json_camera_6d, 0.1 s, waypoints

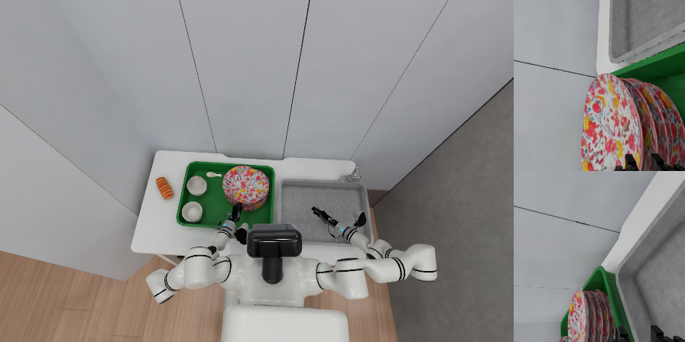R 279 191 1306, -60 -41 68, 40 59 71, 28. L -82 176 1347, 29 -50 81, 3 85 52, 21. Camera 1435, 0 -46 -89
{"right": {"position": [0.279, 0.191, 1.306], "rotation": [0.691, -0.697, 0.189, 0.398, 0.586, 0.706], "gripper": 0.028}, "left": {"position": [-0.082, 0.176, 1.347], "rotation": [0.957, 0.125, -0.261, 0.030, 0.854, 0.519], "gripper": 0.021}}

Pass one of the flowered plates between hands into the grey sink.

{"right": {"position": [0.275, 0.205, 1.296], "rotation": [0.674, -0.673, 0.305, 0.353, 0.655, 0.668], "gripper": 0.028}, "left": {"position": [-0.076, 0.175, 1.358], "rotation": [0.961, 0.135, -0.242, 0.010, 0.856, 0.517], "gripper": 0.020}}
